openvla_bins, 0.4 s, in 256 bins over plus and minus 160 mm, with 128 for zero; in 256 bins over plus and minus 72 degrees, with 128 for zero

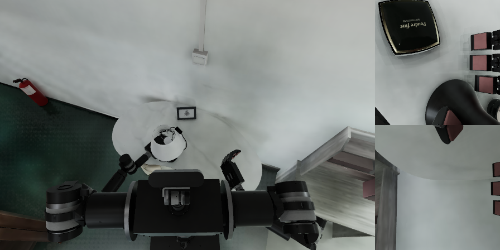R 339 299 1471, -20 1 98, 31 -95 8, 90, tips -32 88 164, 7 183 206, 2 208 181, 3 227 151. L -158 207 1620, 87 36 33, 2 65 -76, 62, tips -27 -97 158, -13 -160 171, -26 -184 149, -27 -201 120. Camera 1552, -1 -48 -88

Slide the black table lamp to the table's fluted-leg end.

93 152 143 121 129 106 179 129 129 128 119 121 122 119 121 122 119 121 123 165 154 114 128 118 111 129 128 128 128 128 128 128 128 128 128 128 128 128
